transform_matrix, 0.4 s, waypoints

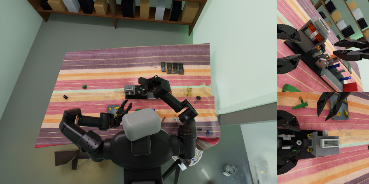R 439 -21 140, 4 51 -86, 100 -7 0, 54. L 347 88 92, 79 -44 -43, -61 -67 -43, 32. Camera 66 0 1286, 30 0 -96, -5 -100 -2
right matrix: 0.065 0.997 0.037 0.439 0.857 -0.075 0.511 -0.021 0.512 -0.002 -0.859 0.140; gripper: 0.054
left matrix: 0.098 -0.606 0.789 0.347 -0.594 -0.672 -0.442 0.088 0.798 -0.425 -0.426 0.092; gripper: 0.032

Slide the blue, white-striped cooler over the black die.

right matrix: 0.098 0.994 0.055 0.319 0.846 -0.112 0.521 -0.124 0.524 -0.004 -0.852 0.145; gripper: 0.055
left matrix: 0.098 -0.607 0.789 0.347 -0.594 -0.672 -0.443 0.088 0.798 -0.425 -0.427 0.092; gripper: 0.033
